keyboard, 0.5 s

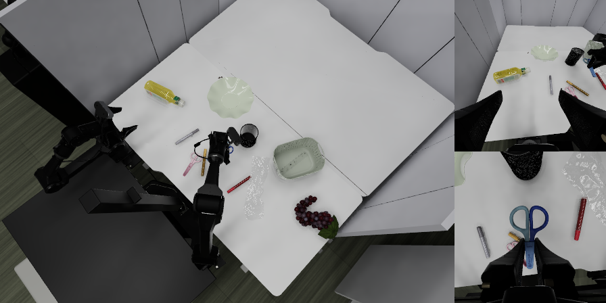R -14 1266 381, 1 100 8, 53 7 -84, 16. L -392 1142 485, 65 53 54, 65 -3 -76, 100. Camera 1392, 1 96 29, 100 -1 0

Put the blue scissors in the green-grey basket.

R> d138 r26 s2 i7 e23 l1 x15
